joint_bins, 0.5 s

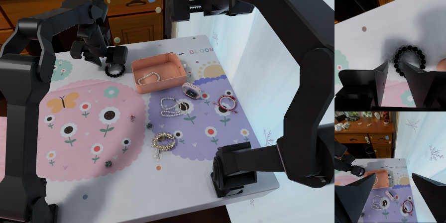R joints 0 71 73 -43 0 0, 358 -231 281, 75 0 -66, -1 -100 -1, 83. L joints -19 141 121 -58 -3 -2, 497 68 27, 21 -1 -98, -29 -96 -5, 31. Camera -112 -52 563, 55 -11 -83, -19 -98 0

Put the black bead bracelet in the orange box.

128 128 128 128 128 128 246 128 129 124 133 130 135 87
